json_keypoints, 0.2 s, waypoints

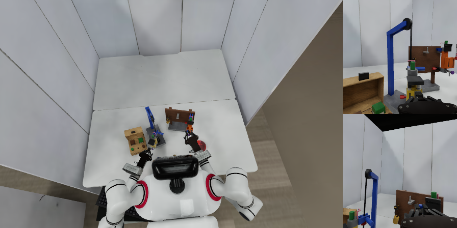R 358 -103 256, 94 33 6, 33 -94 5, 9. L 315 149 139, 88 -46 -12, -46 -89 0, 0. Camera -112 20 1326, 49 -3 -87, -10 -100 -2
{"right": {"points": [245.5, -143.2, 248.9, 353.7, -89.5, 255.7, 363.3, -117.2, 257.2]}, "left": {"points": [209.5, 204.1, 153.2, 310.7, 140.6, 138.5, 319.9, 158.3, 138.5]}}

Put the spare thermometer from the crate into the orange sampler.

{"right": {"points": [251.8, -150.1, 253.2, 363.7, -106.1, 260.7, 369.4, -125.3, 261.7]}, "left": {"points": [209.4, 203.6, 153.4, 310.6, 140.0, 138.6, 319.8, 157.7, 138.6]}}
